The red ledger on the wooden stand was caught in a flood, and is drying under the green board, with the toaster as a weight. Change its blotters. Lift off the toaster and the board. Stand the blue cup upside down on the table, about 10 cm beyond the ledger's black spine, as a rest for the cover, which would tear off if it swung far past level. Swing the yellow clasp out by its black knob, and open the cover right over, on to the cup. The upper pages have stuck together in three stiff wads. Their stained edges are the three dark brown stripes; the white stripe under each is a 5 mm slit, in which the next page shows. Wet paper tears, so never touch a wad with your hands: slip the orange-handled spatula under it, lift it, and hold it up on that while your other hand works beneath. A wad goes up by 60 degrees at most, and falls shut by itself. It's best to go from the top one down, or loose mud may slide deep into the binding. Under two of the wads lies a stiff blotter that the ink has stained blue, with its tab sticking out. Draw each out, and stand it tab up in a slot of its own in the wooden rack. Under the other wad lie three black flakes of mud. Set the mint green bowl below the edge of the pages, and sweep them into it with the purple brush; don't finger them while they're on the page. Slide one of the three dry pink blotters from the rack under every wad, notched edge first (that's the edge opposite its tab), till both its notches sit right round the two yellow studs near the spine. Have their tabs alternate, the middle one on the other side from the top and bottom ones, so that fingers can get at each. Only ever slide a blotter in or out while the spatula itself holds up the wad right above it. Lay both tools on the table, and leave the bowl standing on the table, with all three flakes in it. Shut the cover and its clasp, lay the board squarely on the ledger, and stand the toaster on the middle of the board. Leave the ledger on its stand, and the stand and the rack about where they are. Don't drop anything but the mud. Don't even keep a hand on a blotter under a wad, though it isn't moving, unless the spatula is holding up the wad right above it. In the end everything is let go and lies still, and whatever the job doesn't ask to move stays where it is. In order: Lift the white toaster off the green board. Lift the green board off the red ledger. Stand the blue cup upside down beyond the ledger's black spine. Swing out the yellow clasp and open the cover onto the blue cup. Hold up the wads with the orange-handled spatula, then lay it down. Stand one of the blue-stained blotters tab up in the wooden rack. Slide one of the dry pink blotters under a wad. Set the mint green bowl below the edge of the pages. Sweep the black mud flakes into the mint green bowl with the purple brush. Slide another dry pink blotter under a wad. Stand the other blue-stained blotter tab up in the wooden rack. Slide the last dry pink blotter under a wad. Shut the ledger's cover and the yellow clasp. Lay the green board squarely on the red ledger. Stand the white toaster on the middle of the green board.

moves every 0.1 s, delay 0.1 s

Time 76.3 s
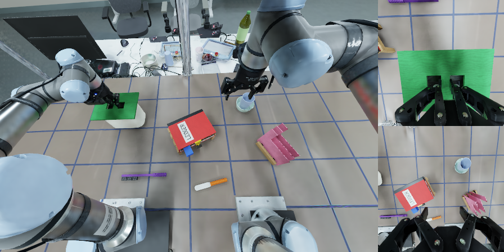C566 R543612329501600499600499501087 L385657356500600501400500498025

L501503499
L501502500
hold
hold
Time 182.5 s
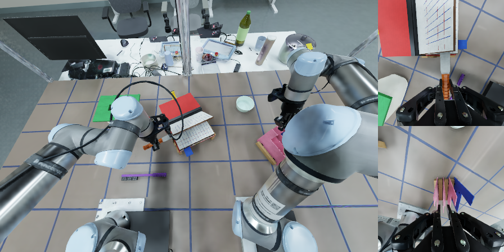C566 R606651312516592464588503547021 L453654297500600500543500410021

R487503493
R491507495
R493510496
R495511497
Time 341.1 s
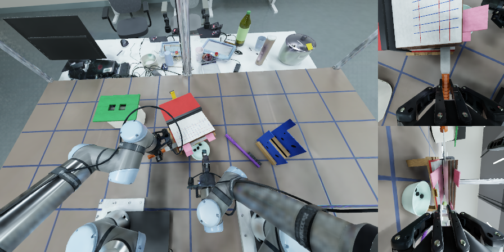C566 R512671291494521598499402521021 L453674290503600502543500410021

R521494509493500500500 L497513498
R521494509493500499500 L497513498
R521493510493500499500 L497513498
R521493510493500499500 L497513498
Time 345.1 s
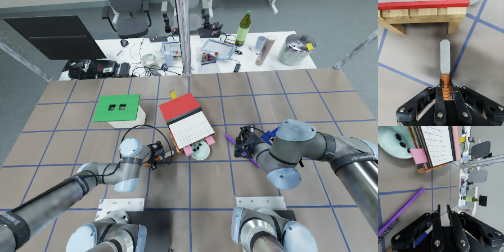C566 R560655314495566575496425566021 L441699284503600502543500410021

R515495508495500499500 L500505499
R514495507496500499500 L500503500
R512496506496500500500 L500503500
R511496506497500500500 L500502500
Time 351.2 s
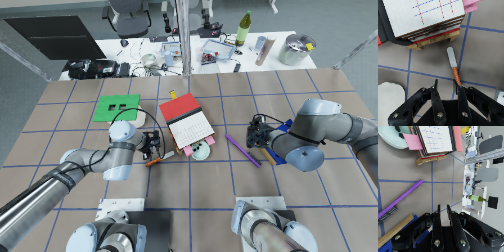C566 R571652319495574567495433574021 L439677299499600506515506401044

L515471596506537509500
L520470608506542510500
L525470616506546512500
L530472621506548513500
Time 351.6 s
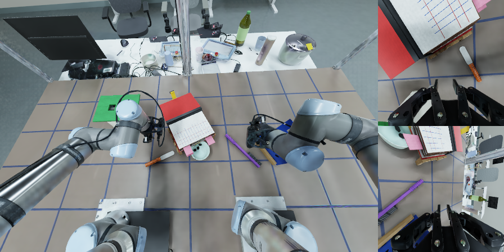C566 R571652319495574567495433574021 L442669322495599513483512402044

L534475622505549514500
L538478620505549515500
L541482615504548515500
L542487607504546515500
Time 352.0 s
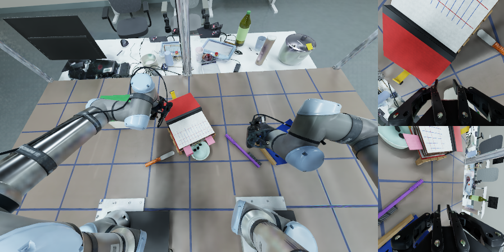C566 R571652319495574567495433574021 L449663348491598519449512415044

L542491597503543515500
L540494585503538514500
L536497571502533513500
L531499556502526510500
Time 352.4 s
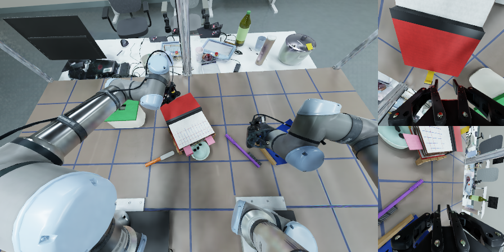C566 R571652319495574567495433574021 L459660373487596527421506439044

L523501540501519508500
L515502525501512505500
L509503514500507503500
L505503507500504501500
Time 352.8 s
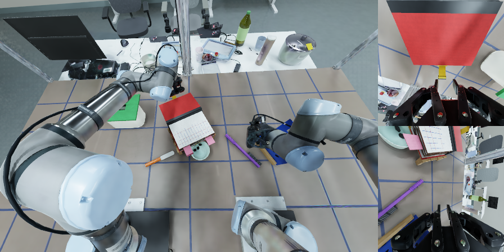C566 R571652319495574567495433574021 L465659384485594530411501455044

L503503503
L502503501
L502503500
L501503500
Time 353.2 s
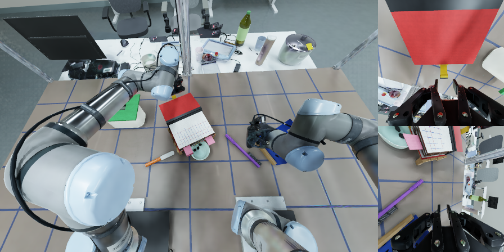C566 R571652319495574567495433574021 L465659385485594531410500457044

L501502500
hold
hold
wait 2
L499506501498500499514
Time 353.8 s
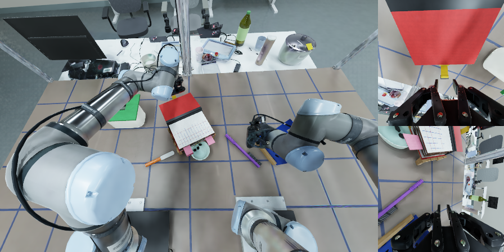C566 R571652319495574567495433574021 L466660385486594531410500457044

L498511504496500498514
L497516506494500497514
L495518509492500497514
L495520510492500496500
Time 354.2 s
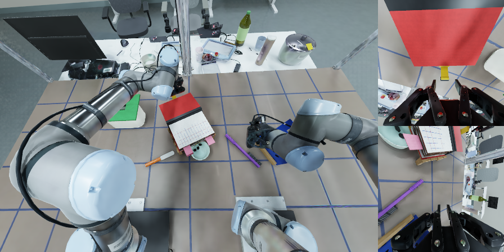C566 R571652319495574567495433574021 L466662385487595528410500457058

L496516508493500497500
L496516507495500498500
L497517507
L497514505
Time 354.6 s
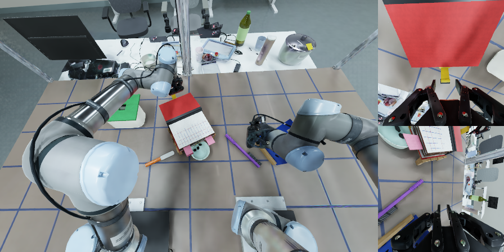C566 R571652319495574567495433574021 L465667387489597522410500457058

L497513505
L498510504
L498508504
L498506503
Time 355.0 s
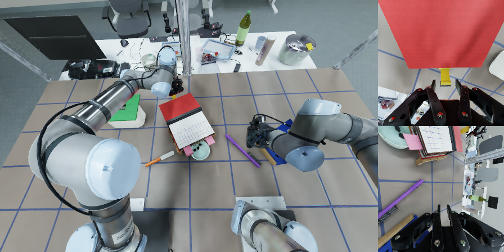C566 R571652319495574567495433574021 L464671388490597521410500457058

L498504502
L498503502
L499501501500500500460
L499501501500500500460
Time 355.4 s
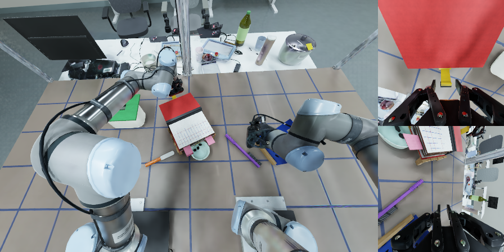C566 R571652319495574567495433574021 L464672389490597521410500457058

L499500501500500500460
hold
L499499501500500500460
L500499500500500500470
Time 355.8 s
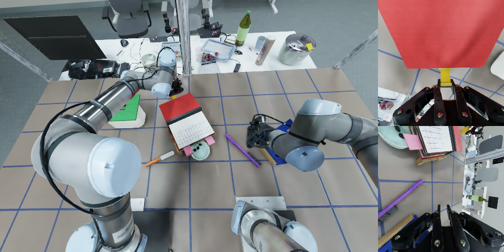C566 R571652319495574567495433574021 L464672389490597521410500457031

L500499500500500500470
L500499500500500500470
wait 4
L500483500
L500466500
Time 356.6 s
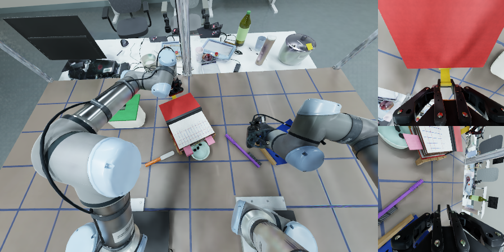C566 R571652319495574567495433574021 L464672389490597521410500457031

L501451498
L502440495
L505435490
L507434485
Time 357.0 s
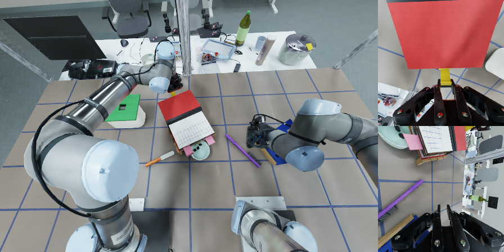C566 R571652319495574567495433574021 L464662388490597521410500457031

L510435479
L512436475
L515439470
L517441466
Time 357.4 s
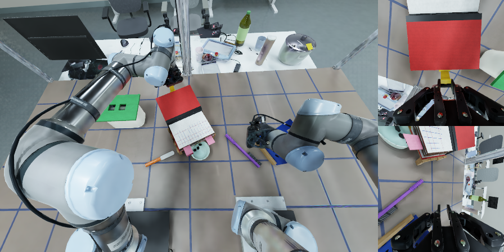C566 R571652319495574567495433574021 L466647384490597521410500457031

L519445461
L521448457
L522452453
L524457450
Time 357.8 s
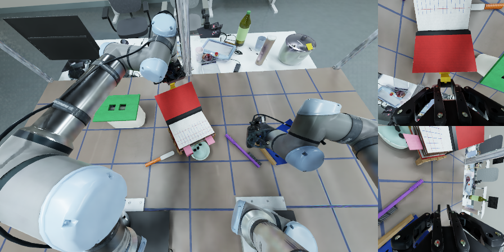C566 R571652319495574567495433574021 L470634375490597521410500457031

L521467456
L518475462
L515482469
L513486473
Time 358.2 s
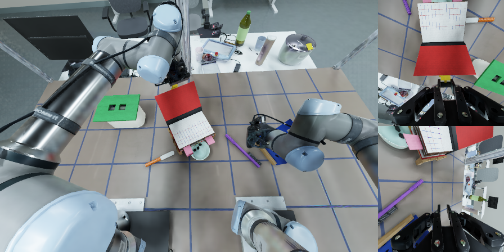C566 R571652319495574567495433574021 L475625365490597521410500457031

L511489476
L511490477
L508493482
L508494482
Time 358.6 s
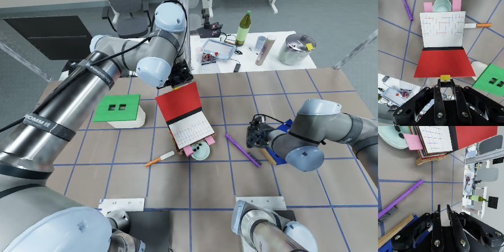C566 R571652319495574567495433574021 L478622359490597521410500457031

L509495481
L510496479
L511496478
L511497477
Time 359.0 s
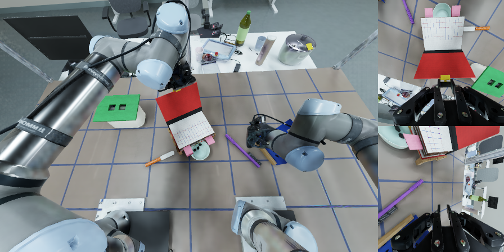C566 R571652319495574567495433574021 L480621355490597521410500457031

L511497476
L511497476
L511497477
L511499477
